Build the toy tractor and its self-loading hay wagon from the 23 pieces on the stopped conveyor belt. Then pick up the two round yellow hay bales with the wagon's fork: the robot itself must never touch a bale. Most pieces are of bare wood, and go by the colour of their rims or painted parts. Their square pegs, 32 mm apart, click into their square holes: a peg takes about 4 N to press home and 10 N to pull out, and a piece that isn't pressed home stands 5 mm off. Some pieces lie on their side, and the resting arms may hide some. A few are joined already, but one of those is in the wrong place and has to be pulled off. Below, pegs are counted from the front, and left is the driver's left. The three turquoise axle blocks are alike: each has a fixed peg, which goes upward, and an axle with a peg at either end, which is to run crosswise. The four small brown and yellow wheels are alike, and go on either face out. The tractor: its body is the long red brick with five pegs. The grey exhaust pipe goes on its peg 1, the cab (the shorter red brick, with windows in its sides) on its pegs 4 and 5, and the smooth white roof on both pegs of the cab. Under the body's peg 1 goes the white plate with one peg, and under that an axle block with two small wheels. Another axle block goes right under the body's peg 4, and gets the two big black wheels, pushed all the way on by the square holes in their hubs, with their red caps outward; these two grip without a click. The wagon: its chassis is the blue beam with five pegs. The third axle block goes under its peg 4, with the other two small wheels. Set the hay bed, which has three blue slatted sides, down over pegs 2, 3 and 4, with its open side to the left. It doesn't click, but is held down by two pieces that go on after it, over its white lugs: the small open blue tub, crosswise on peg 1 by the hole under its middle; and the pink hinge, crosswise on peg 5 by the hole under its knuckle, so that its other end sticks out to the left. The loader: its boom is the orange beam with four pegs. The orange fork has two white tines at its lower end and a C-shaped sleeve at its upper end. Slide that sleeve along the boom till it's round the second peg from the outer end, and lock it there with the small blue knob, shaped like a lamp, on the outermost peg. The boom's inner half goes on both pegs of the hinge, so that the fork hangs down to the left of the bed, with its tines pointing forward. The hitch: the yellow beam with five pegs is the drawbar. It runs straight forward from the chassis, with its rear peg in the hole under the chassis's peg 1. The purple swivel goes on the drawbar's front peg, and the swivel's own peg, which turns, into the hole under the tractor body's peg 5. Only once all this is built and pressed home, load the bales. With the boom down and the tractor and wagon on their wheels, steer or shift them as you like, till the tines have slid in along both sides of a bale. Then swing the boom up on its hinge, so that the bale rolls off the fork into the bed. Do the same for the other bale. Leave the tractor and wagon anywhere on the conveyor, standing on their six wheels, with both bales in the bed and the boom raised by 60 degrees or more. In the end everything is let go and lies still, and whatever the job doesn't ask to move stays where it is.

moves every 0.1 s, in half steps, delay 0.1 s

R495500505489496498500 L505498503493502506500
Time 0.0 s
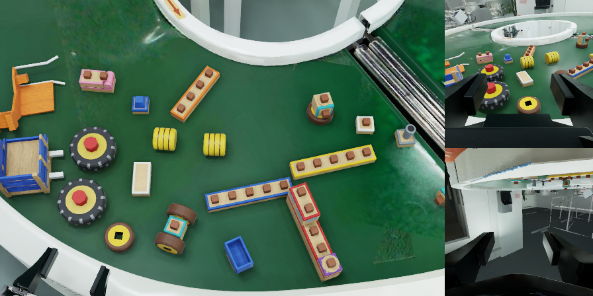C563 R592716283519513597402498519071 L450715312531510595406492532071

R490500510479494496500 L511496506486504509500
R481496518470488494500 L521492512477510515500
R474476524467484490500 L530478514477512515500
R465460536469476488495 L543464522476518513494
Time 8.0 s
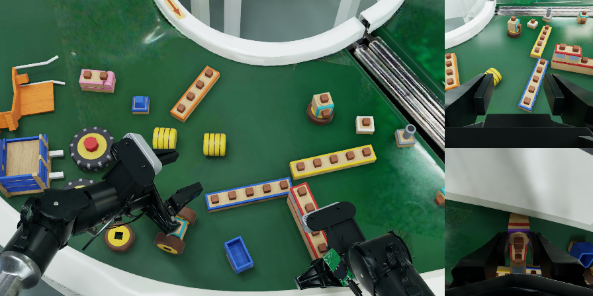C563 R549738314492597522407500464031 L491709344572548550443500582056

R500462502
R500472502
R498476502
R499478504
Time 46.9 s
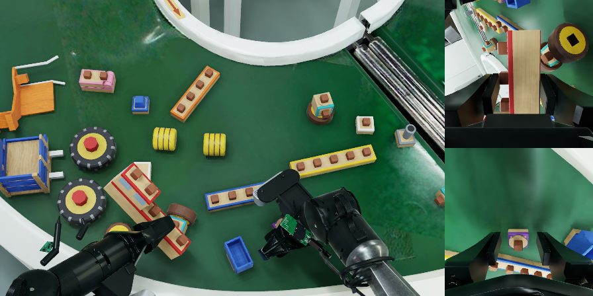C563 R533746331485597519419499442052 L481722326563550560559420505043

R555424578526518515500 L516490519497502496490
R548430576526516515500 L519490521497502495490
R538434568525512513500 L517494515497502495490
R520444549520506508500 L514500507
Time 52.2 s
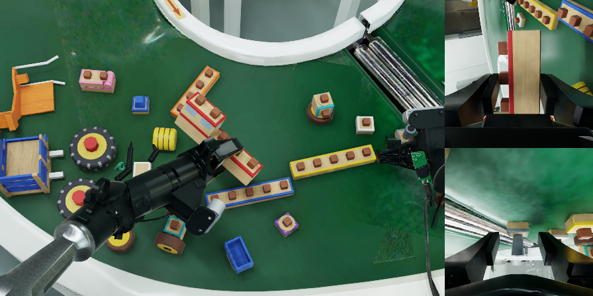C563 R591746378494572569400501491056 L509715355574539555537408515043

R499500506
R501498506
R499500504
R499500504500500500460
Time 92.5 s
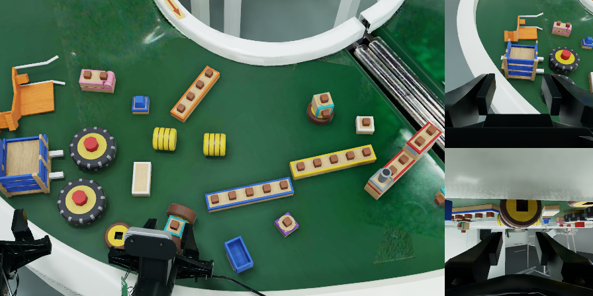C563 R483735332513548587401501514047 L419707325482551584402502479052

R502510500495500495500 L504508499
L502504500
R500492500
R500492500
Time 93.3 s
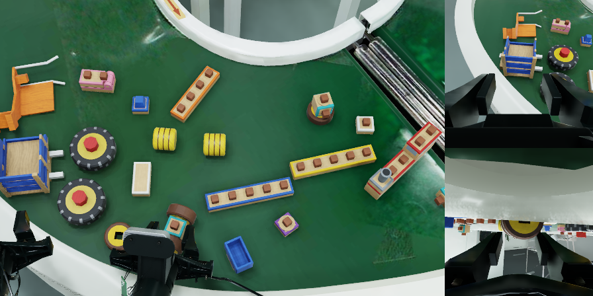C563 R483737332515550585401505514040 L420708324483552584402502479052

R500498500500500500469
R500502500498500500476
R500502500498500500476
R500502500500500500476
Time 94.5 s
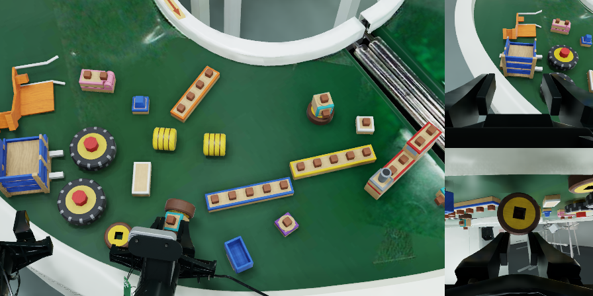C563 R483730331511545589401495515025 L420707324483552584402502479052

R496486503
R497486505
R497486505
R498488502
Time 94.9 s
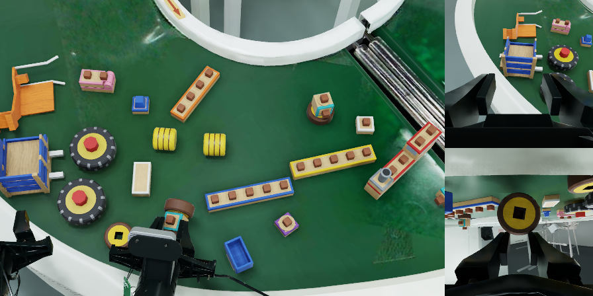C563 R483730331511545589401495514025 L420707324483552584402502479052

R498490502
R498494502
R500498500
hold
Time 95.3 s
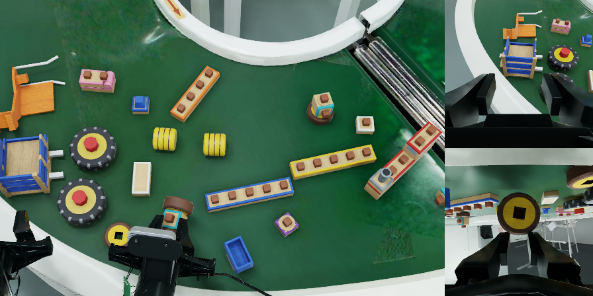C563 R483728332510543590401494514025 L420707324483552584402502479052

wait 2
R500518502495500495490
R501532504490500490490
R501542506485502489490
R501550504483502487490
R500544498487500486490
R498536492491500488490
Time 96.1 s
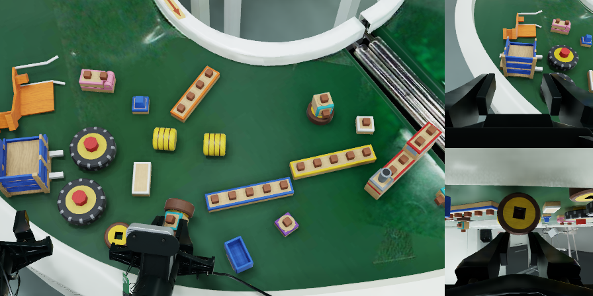C563 R483734333512548587401500514025 L420707324483552584402502479052

R501522494494500491490
R501512494497502495490
R501506494
R501506494
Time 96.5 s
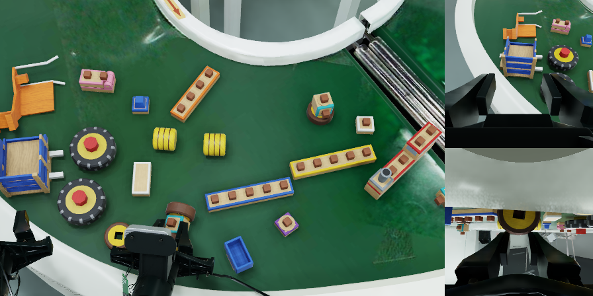C563 R483736333513550586401504513025 L420707324483552584402502479052

R501506494
R499506494
R499506494
R499504496
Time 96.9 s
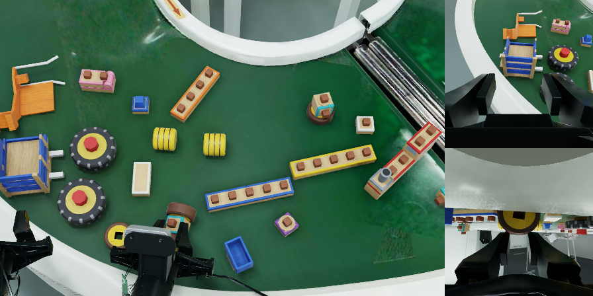C563 R483737332514550586401504514025 L420707324483552584402502479052

R500504498
hold
hold
R500502498498500500522
R500502498498500500522
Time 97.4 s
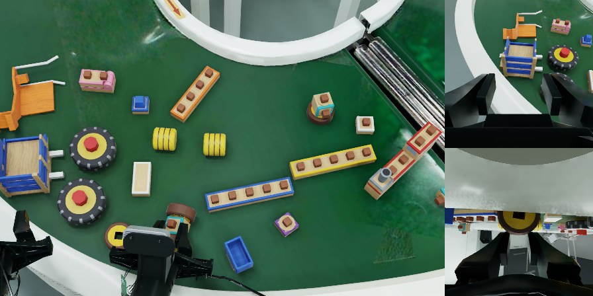C563 R483737332515550586401505514027 L420707324483552584402502479052

R500502500498500500517
hold
hold
hold
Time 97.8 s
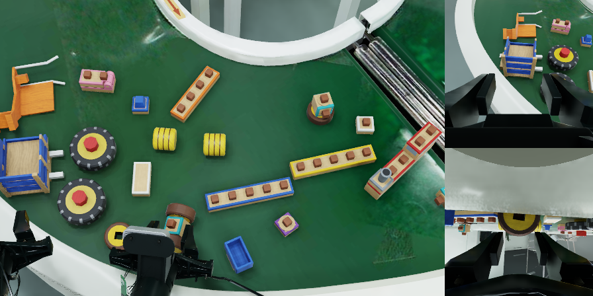C563 R483737332515551585401505514045 L420707324483552584402502479052

hold
R499480496508500509500
R496458491515500515500
R511444492516500517500
R522434496515498515500
R557436507510498508500
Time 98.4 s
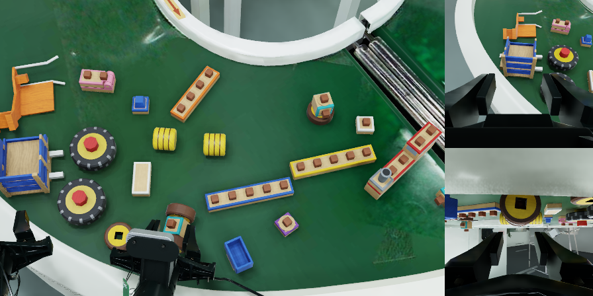C563 R484732331513547588401499515045 L420707324483552584402502479052

R585440517504498501500
R612446520500500498500
R628452515499500496500
R633462503497498495500
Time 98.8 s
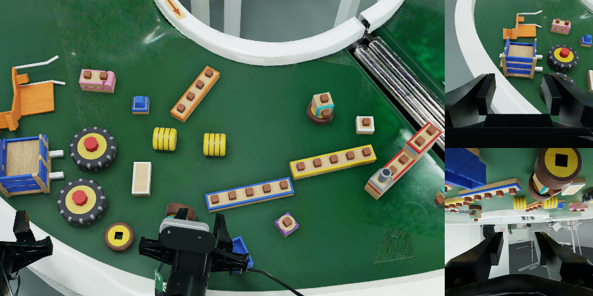C563 R499721332512545588401497515045 L420707324483552584402502479052

R635472492496496493500
R633486483494496491500
R632498475494496491500
R624512468492498491500
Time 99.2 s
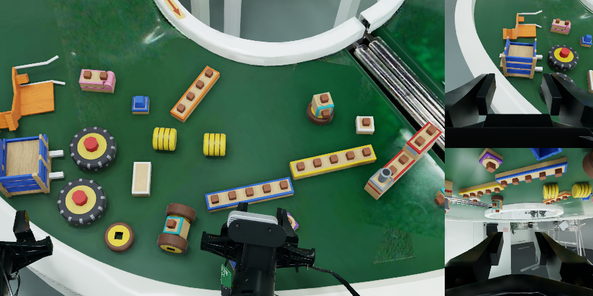C563 R522713331513546588401499515045 L420707324483552584402502479052

R619522463492498491500
R602532461490498492500
R588538461490498492500
R569540467490498492500
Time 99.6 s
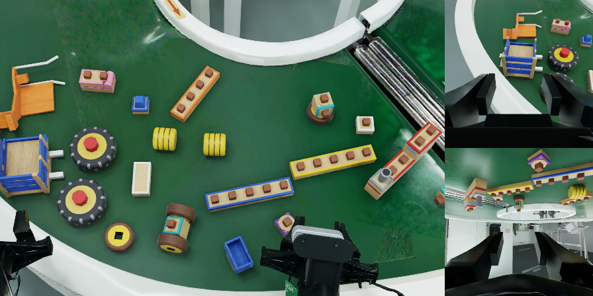C563 R543712324514547587401501515045 L420707324483552584402502479052

R557542472490498492500
R533538483491498494500
R513534493493498493500
R500532500493498493500
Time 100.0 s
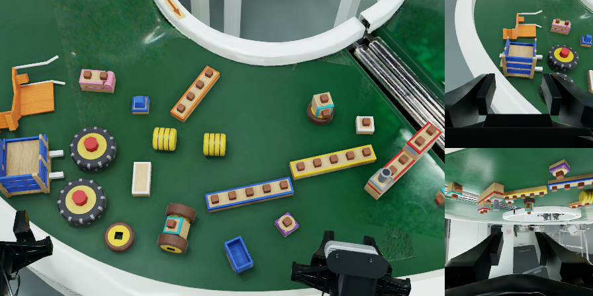C563 R552713320514548586401502515045 L420707324483552584402502479052

R498532500493498493500
R498534500493498493500
R498534500493498495500
R498530500493500495500
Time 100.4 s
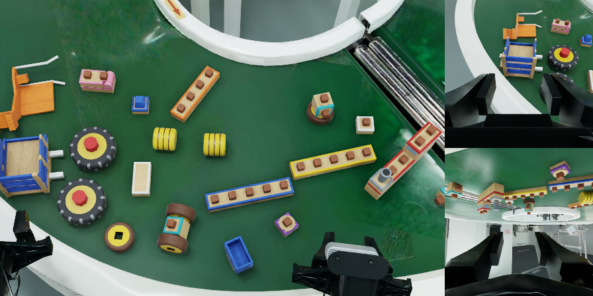C563 R552714319514548586401503514045 L420707324483552584402502479052

R500520502493502497500
R500512500
R500504500
hold
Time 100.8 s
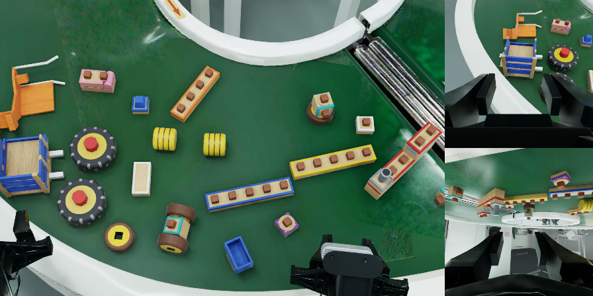C563 R552717320514550585401505514045 L420707324483552584402502479052

hold
hold
hold
hold
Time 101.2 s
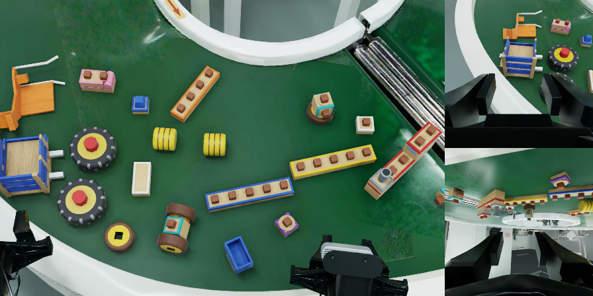C563 R552717319515551585401505514045 L420707324483552584402502479052

hold
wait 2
R475492515502500502500
R447482529504500501500
R410476541505498503500
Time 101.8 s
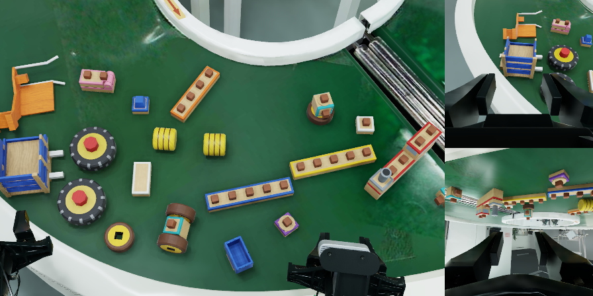C563 R549716321514551585401505514045 L420707324483552584402502479052

R391474545507500505500
R372480543506500507500
R363484540506500507500
R355492530506498507500
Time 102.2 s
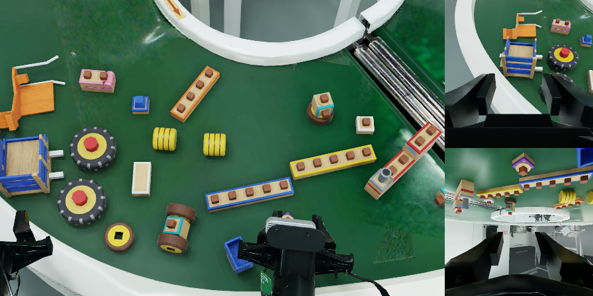C563 R530715329513549586401502513045 L420707324483552584402502479052

R353496522506498507500
R357504509506498509500
R361508500504498509500
R377508489504498509500
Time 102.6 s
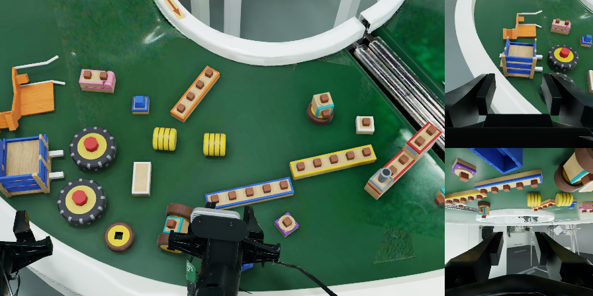C563 R504720333511548587401500513045 L420707324483552584402502479052

R392504483504498509500
R414496481504498509500
R431490482506498509500
R461474488506498507500
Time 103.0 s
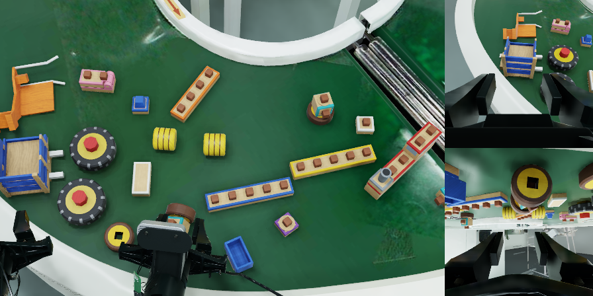C563 R486728331510550586401499513045 L420707324483552584402502479052

R482460493506498507500
R496450499506498509500
R498446500508498509500
R498448500508498509500
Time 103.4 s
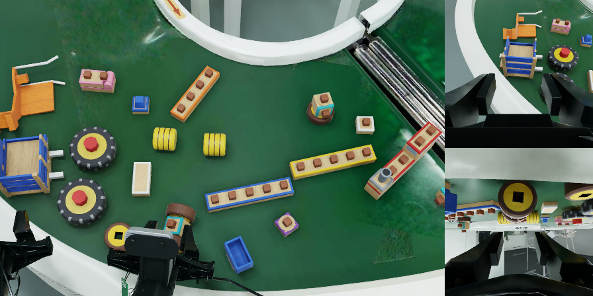C563 R483731330510550586401499513045 L420707324483552584402502479052

R498448500508498509500
R498452500507498507500
R498464500505498505500
R498480500
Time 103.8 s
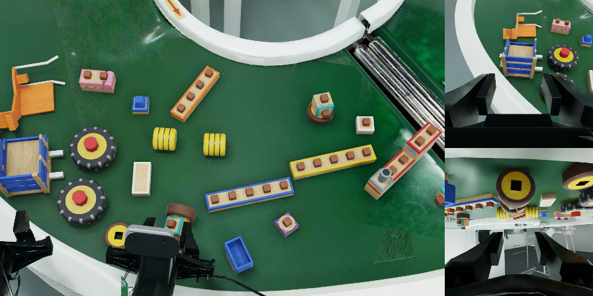C563 R482726330509549587401496512045 L420707324483552584402502479052

R498494500
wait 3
R500516502497500496500
R501534506494500493500
R508552511492502491500
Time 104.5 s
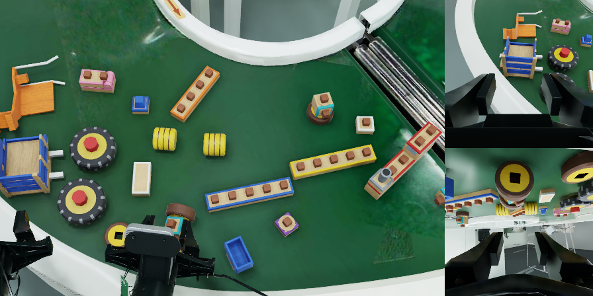C563 R482725330508548587401496512045 L420707324483552584402502479052

R515568515492504491500
R516566517494504493500
R513562516495502497500
R500544508498498500500
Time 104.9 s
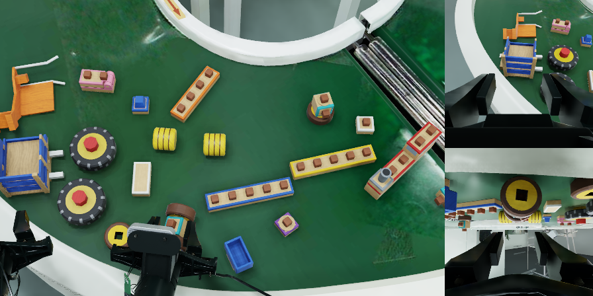C563 R484732332512550586401500513045 L420707324483552584402502479052

R490530502
R492520502
R496516499
R496512499
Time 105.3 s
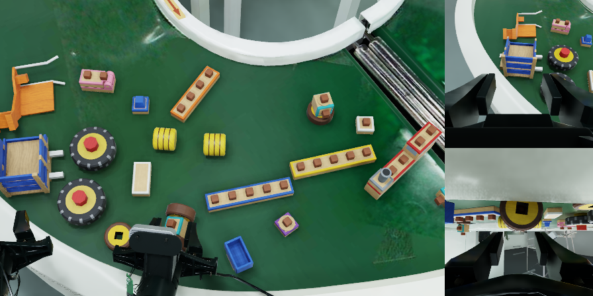C563 R484735332511550586401501513045 L420707324483552584402502479052

R496510499
R496510499498498502460
R496510499498498502460
R496510499498498500471
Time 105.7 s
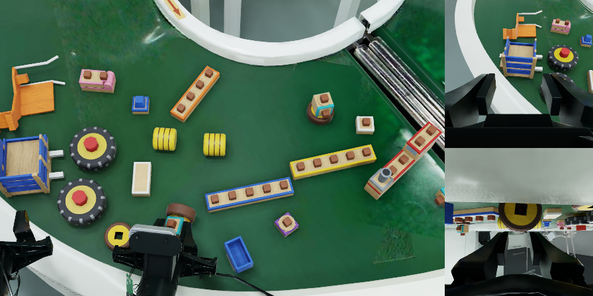C563 R483736332511550586401500512022 L420707324483552584402502479052

R500510498498500500487
R502510500498500498487
R502508500498500498487
R505488503498502500490
R507468507
R507456507
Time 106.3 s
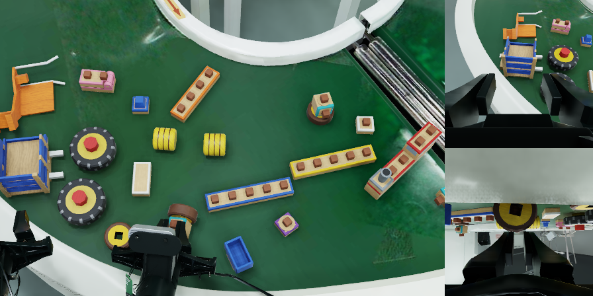C563 R483736332510550586401499512014 L420707324483552584402502479052

R507446505
R504446501
R504454497504502501490
R505464497
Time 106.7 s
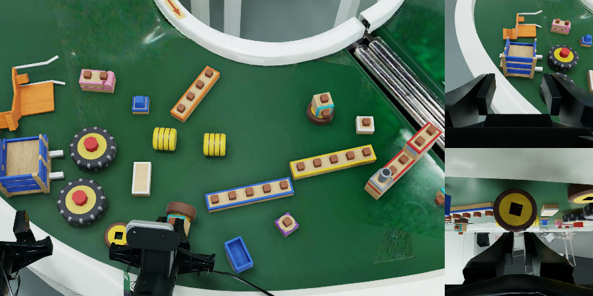C563 R483732333510551585401500511014 L420707324483552584402502479052

R504470497
R504474499
R506474499
R506474501
R506474501
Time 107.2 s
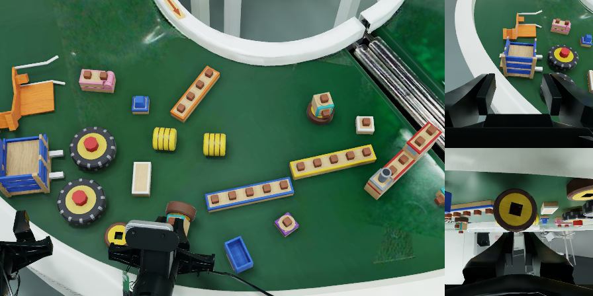C563 R483731332510551585401500512014 L420707324483552584402502479052

R504480501
R502486502
R500492500
R498494500
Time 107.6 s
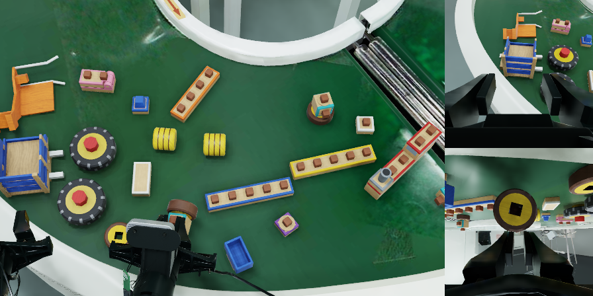C563 R483729332511550586401500512014 L420707324483552584402502479052

R498496500
R498496500
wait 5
R522488510496510509490
R546476517491520516490
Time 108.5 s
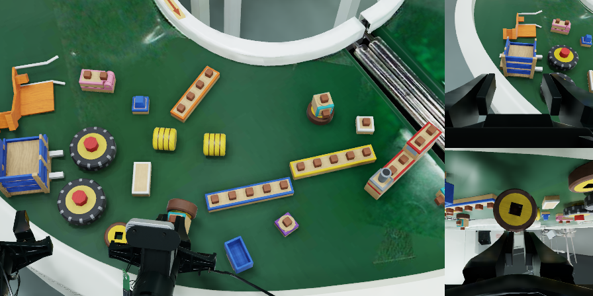C563 R483728332510550586401499512014 L420707324483552584402502479052

R572466524487530527490 L500488518504506511500
R589466527483538534490 L498476539508510521500
R595472525476540542490 L507462564515520534500
R596480521471538547490 L514452579520526539500
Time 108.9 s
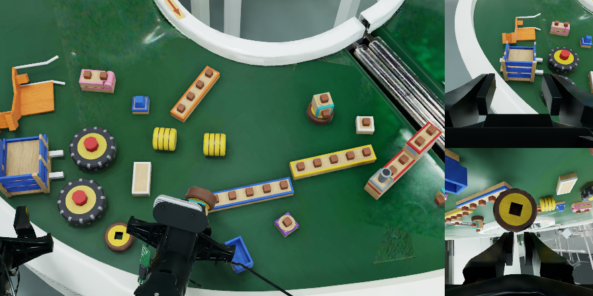C563 R494721336516557581405487528014 L420706327483550585402497482052

R588490512463534548490 L534448587525534542500
R583500505459530549490 L551444590527540543500
R570514494453522549490 L575448587529546543500
R556520484451514549490 L590448581529548543500
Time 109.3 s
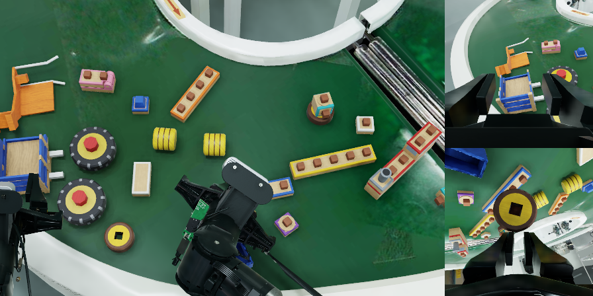C563 R511715338516575565420471553014 L425700341490538592403477499052

R536526474449502551490 L608456570530552539500
R520528467450496555490 L618458559530556535500
R499526464451488559490 L632466544528558529505
R482522463456484564490 L641472530527562523505
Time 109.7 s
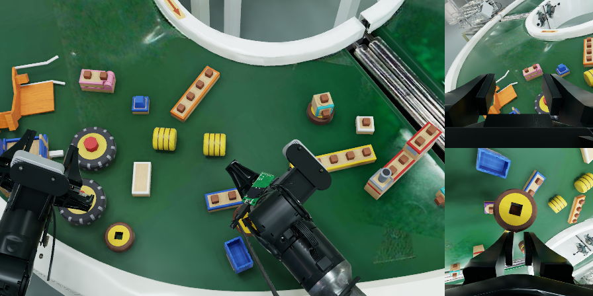C563 R522715334499591542431469566014 L441696354511526596413455522053

R468512466461482569490 L650480512524564518500
R459504468466484574490 L651486499521564514500
R452490483475488579490 L652494483519564512500
R447478499482494583490 L649498471518564509500
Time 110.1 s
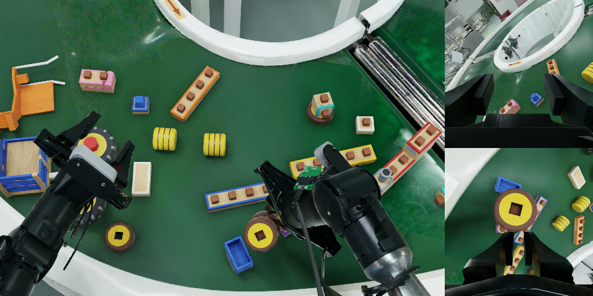C563 R524715327469593520435464567014 L465696357542520588433441545056

R452468524493506585490 L642504454515564505500
R459462549501518586490 L635506443513562503500
R473462565506530576490 L623508434511560502500
R484464571506536570490 L614510428508558500500
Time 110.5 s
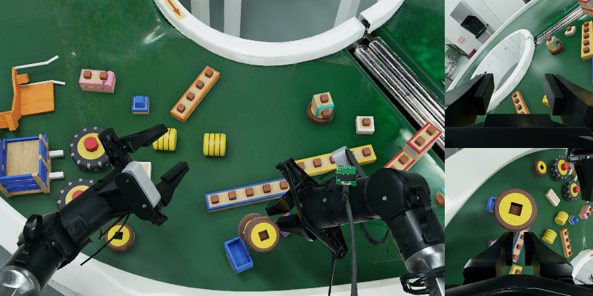C563 R523713327440578515449448569014 L489701351571519568457435563056

R494470569504538560490 L593508428505552497500
R500474567503538553490 L578504431503544495500
R495478556500530541490 L561500438501536494500
R489480545497524533490 L550496445501530494500
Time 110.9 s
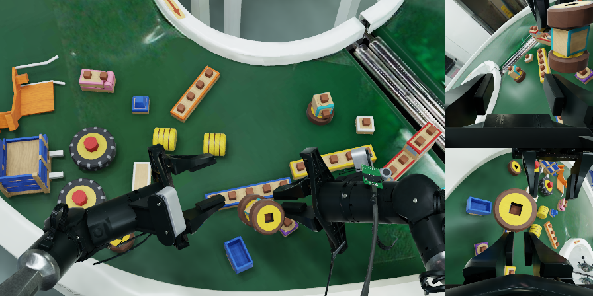C563 R524711333428565526469437571014 L505706339588520543480434572056

R485480536496518529490 L528488466501518494500
R484482532495518527490 L511480485501506494500
R484484532495518527490 L502476498500498492500
R484484532495518527490 L500476502498494492500
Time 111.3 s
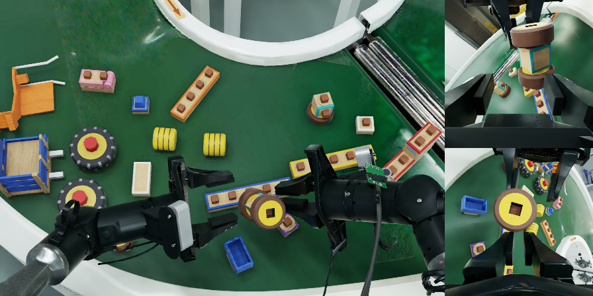C563 R525711334427562528472435571014 L510708333593521531490433574056

R485484528495514526490 L498476502498494490500
R486484521494510522490 L498476502498494490500
R486484513495508517490 L498478502498494492500
R487482507497506515490 L498482500499496494500
